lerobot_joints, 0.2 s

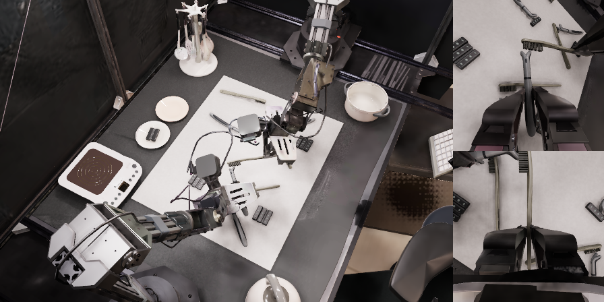R joints 14 27 -10 -19 70 71, -48 18 94, 27 13 -95, 62 -78 7, 3. L joints -14 -9 64 -57 -19 2, -22 131 70, 7 -72 -69, -75 -49 45, 8. Camera -244 589 989, 27 -49 -83, -88 -48 0
{"right_j1.pos": 13.5, "right_j2.pos": 27.5, "right_j3.pos": -9.6, "right_j4.pos": -19.4, "right_j5.pos": 70.3, "right_j6.pos": 71.1, "right_grip.pos": 5, "left_j1.pos": -14.2, "left_j2.pos": -9.3, "left_j3.pos": 64.4, "left_j4.pos": -56.5, "left_j5.pos": -19.1, "left_j6.pos": 2.1, "left_grip.pos": 14}

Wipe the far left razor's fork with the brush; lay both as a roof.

{"right_j1.pos": 12.6, "right_j2.pos": 28.9, "right_j3.pos": -11.4, "right_j4.pos": -19.3, "right_j5.pos": 69.9, "right_j6.pos": 71.2, "right_grip.pos": 0, "left_j1.pos": -14.3, "left_j2.pos": -9.3, "left_j3.pos": 64.4, "left_j4.pos": -56.7, "left_j5.pos": -19.0, "left_j6.pos": 2.3, "left_grip.pos": 0}
